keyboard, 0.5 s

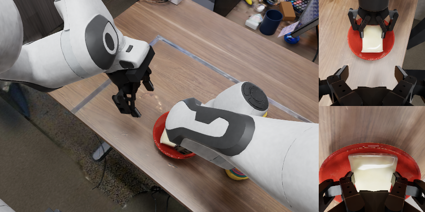R 78 743 330, -36 92 13, -37 -1 -93, 61. L -36 616 381, 39 91 -17, -37 -2 -93, 85. Camera 782, 1 86 51, 100 -1 0

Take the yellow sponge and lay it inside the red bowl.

R> x16 L> x1
